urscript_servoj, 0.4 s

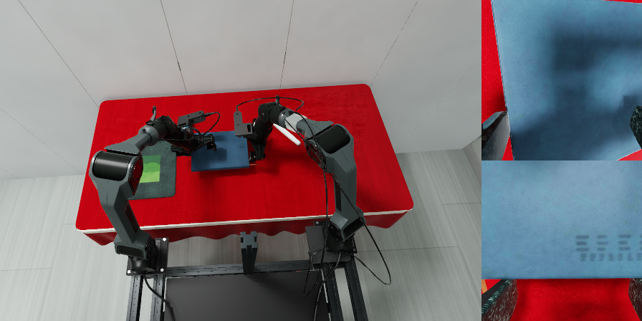R joints 29 118 -81 18 50 -72, 343 -65 64, 1 29 -96, 100 -3 1, 90. L joints -16 107 -64 -33 44 9, 346 119 83, 13 -35 -93, -6 -94 34, 97. Camera -185 8 992, 46 -3 -89, -10 -100 -2
servoj([0.5131, 2.0655, -1.4154, 0.3120, 0.8785, -1.2638]) # right
rq_move(25) # right
servoj([-0.2789, 1.8609, -1.1088, -0.5804, 0.7716, 0.1650]) # left
rq_move(7) # left

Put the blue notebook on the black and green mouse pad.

servoj([0.6954, 2.1321, -1.6276, 0.3321, 0.8857, -1.0688]) # right
rq_move(23) # right
servoj([-0.1189, 1.8083, -1.0508, -0.6289, 0.8966, 0.3924]) # left
rq_move(11) # left
